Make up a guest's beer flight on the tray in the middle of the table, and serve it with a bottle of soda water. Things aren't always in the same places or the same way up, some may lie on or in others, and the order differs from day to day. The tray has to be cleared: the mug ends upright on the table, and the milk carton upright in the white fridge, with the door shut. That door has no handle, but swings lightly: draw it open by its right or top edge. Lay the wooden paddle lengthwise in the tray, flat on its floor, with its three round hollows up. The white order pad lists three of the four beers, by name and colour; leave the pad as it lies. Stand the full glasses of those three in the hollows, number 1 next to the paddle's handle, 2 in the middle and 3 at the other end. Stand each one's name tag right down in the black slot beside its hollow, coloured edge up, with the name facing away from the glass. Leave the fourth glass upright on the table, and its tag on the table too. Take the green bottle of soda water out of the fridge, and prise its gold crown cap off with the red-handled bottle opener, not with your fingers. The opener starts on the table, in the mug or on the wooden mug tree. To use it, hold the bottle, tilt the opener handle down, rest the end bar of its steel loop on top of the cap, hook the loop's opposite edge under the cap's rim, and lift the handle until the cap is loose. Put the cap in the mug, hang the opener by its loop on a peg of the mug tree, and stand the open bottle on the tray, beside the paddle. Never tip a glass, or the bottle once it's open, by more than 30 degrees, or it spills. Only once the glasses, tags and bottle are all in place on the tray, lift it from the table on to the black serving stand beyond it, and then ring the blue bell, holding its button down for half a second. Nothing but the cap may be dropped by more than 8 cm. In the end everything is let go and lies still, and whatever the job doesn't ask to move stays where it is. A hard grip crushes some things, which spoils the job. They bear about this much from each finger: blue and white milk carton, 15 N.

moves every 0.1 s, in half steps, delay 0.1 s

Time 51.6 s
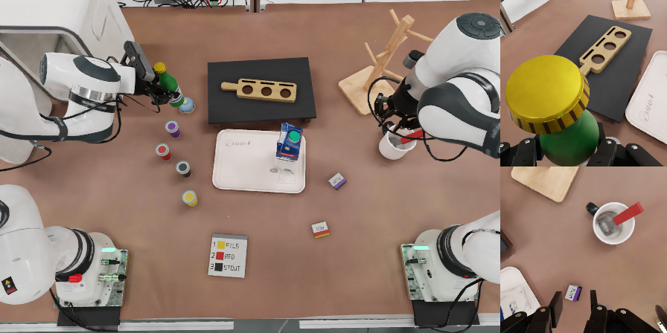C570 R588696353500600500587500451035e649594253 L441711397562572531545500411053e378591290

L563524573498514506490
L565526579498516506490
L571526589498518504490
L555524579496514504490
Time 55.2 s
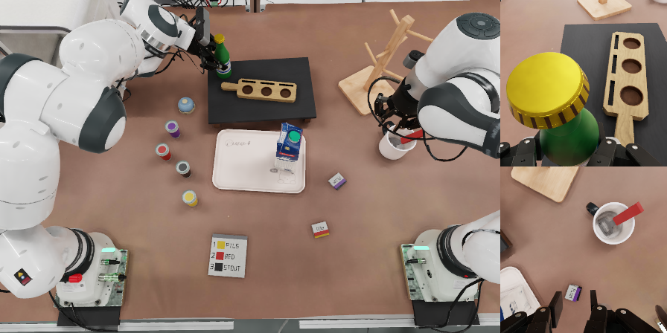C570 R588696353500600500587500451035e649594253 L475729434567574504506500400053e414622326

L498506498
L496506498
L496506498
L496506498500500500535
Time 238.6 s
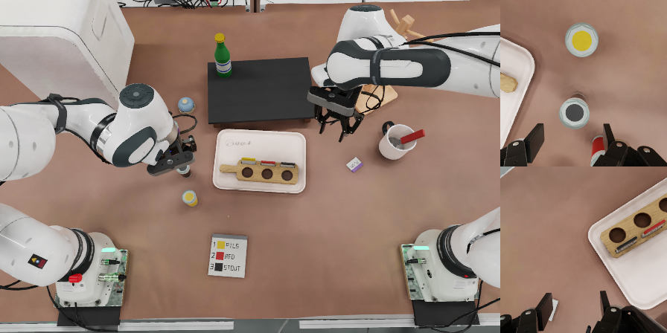C570 R557719357493592461417517553058e619595300 L440733343500600499407499463068e382589275

R586444467526524492500 L506510498
R588442467526526494500 L502508500
R592440469528526494500 L500504502
R586448471526524494500
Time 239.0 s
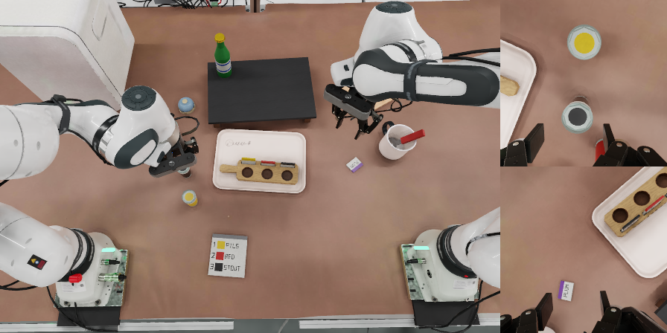C570 R568710357496597477427513567058e631590286 L441734343500600499407500464068e382589276

R586450471524524496500
R578456471522522496500
R572462473520520496500
R562470473518516498500
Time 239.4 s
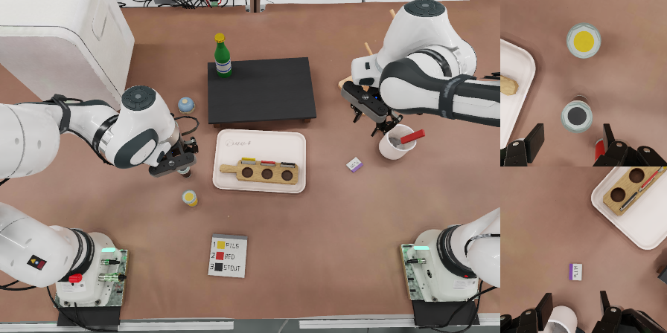C570 R577703356498599487434508574058e639589275 L441735343500600499407500464068e382589277

R550480474514512498500
R544486474512510500500
R540490476510510500500
R538490478510508500500
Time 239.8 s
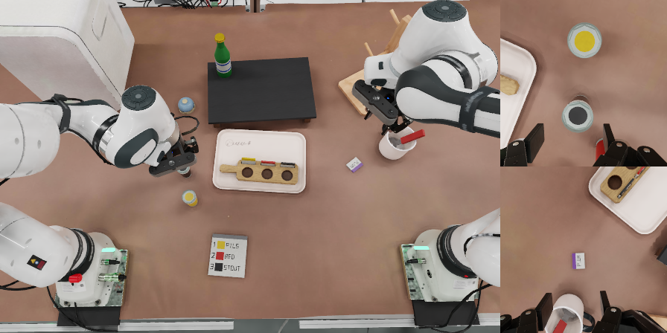C570 R582699356499600494439505579058e644590268 L441734343500600500407500464068e382589277

R536490478508508500500
R534490478508508500500
R534492478508508500500
R532494476508506500500
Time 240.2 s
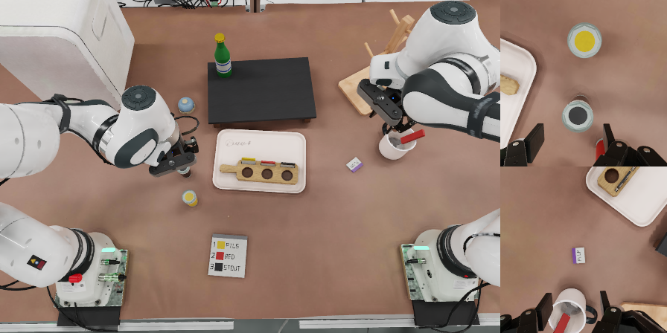C570 R585698356500600497441502581058e646591264 L441734343500600500407500464068e382589277

R528498476506504500500
R524500476
R520502478
R520504478
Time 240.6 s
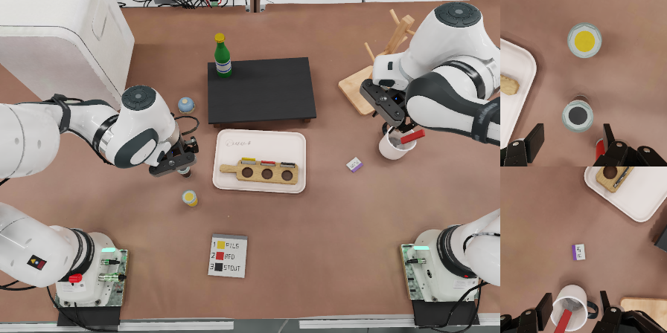C570 R586696356501600499443501582058e647591262 L441734343500600500407500464068e382589277

R520504478
R518502482
R512498486
R506496492
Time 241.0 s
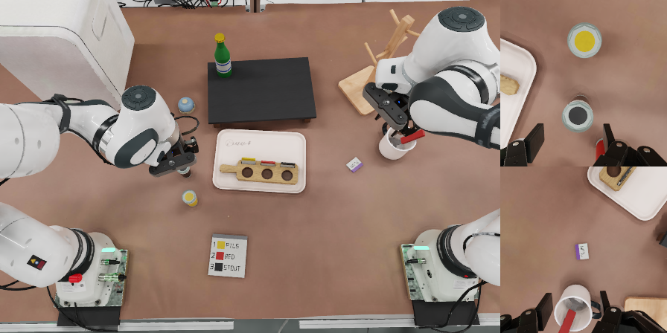C570 R588697353501600499443501582058e649592259 L441734343500600500407500464068e382589277

hold
hold
R496502504
R496502506
